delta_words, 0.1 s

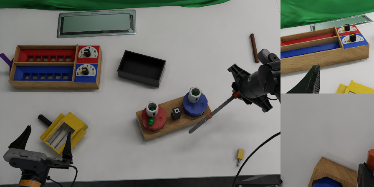R 256 720 307, -5 97 24, 61 22 -76, 17. L -264 692 184, 10 23 97, 98 16 -14, 100. Camera 858, -3 92 39, 100 4 0

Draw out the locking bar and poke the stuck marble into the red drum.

R left 40 up 25 near 1 tipaway 14 ccw 16 tipleft 1 close 14
